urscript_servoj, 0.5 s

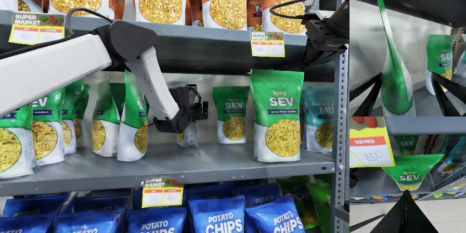R joints -16 31 51 -54 -11 -8, 204 -323 275, 84 -4 -55, -4 -100 0, 0. L joints -43 147 94 65 -18 5, 522 -116 174, 89 -41 21, -42 -91 -2, 97. Camera -150 64 156, 99 -16 -3, -16 -99 0
servoj([-0.2709, 0.5415, 0.8835, -0.9354, -0.1886, -0.1322]) # right
rq_move(255) # right
servoj([-0.7509, 2.5629, 1.6434, 1.1424, -0.3064, 0.0875]) # left
rq_move(2) # left

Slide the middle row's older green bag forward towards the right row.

servoj([-0.7676, 2.5820, 1.6511, 1.1337, -0.4035, 0.0963]) # left
rq_move(1) # left
